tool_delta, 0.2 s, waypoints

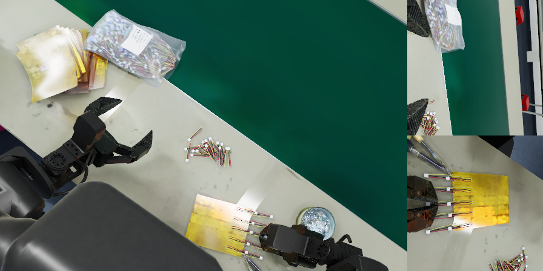R 145 1149 -5, -48 86 15, 31 0 95, 5. L -140 1026 268, 58 54 61, 71 3 -70, 95. Camera 1164, 0 98 21, 100 0 0

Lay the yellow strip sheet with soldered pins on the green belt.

R518518479499500500495
